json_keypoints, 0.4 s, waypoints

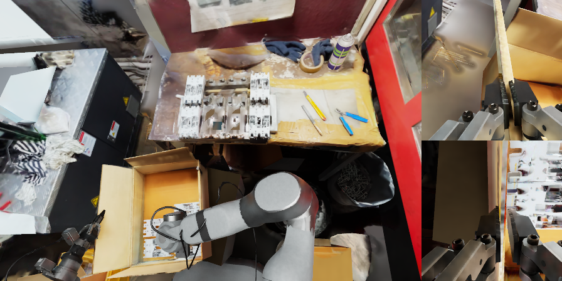R 296 53 -96, 23 1 -97, -15 99 -3, 11. L 281 418 50, 87 -2 -49, 19 -91 38, 3. Camera 280 -175 848, 35 21 -91, 9 -98 -19
{"right": {"points": [269.1, 52.6, 21.2, 298.5, 38.2, -95.3, 294.0, 68.5, -96.1]}, "left": {"points": [176.5, 420.2, 108.5, 283.3, 407.7, 54.0, 278.8, 428.7, 45.3]}}

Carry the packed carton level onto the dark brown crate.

{"right": {"points": [250.9, -6.4, 10.9, 276.8, -19.7, -106.0, 278.0, 0.2, -106.3]}, "left": {"points": [238.2, 370.5, 94.1, 340.4, 338.6, 39.0, 340.3, 357.2, 31.7]}}
